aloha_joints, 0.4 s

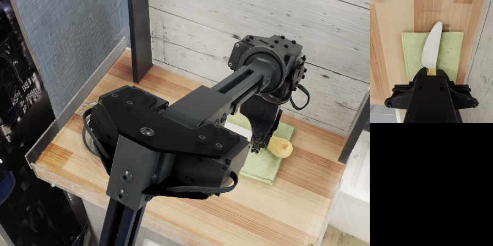R joints -4 31 -3 4 62 -100, 392 -26 32, -1 1 -100, 100 7 -1, 19. Camera -5 -104 606, 52 26 -81, 45 -89 0
[-0.072, 0.538, -0.061, 0.070, 1.084, -1.754, 0.34]

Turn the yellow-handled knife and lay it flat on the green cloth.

[-0.075, 0.521, -0.057, 0.070, 1.082, -1.755, 0.00]
